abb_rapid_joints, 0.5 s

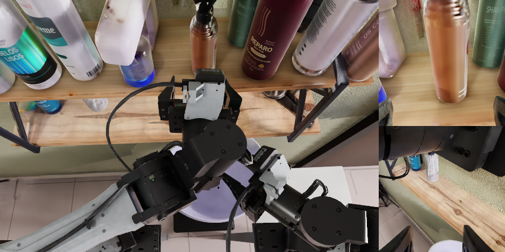R joints 78 31 46 -34 29 10, 128 -30 302, 65 70 -29, 73 -68 0, 45. L joints -62 65 62 -16 -59 -15, 271 28 356, 99 -2 -16, -3 -100 -3, 91. Camera 12 50 783, 38 -1 -93, -2 -100 0
T_ROB_R: MoveAbsJ [77.7,30.8,45.5,-34.3,29.3,9.7], vmax, fine, tool0;
T_ROB_R: g_MoveTo 45.0;
T_ROB_L: MoveAbsJ [-62.0,64.7,62.1,-16.4,-59.2,-15.1], vmax, fine, tool0;
T_ROB_L: g_MoveTo 90.6;

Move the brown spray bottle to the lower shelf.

T_ROB_R: MoveAbsJ [77.7,30.8,45.5,-34.1,29.4,9.7], vmax, fine, tool0;
T_ROB_R: g_MoveTo 45.3;
T_ROB_L: MoveAbsJ [-52.5,67.8,61.7,-7.2,-47.9,-9.3], vmax, fine, tool0;
T_ROB_L: g_MoveTo 89.8;
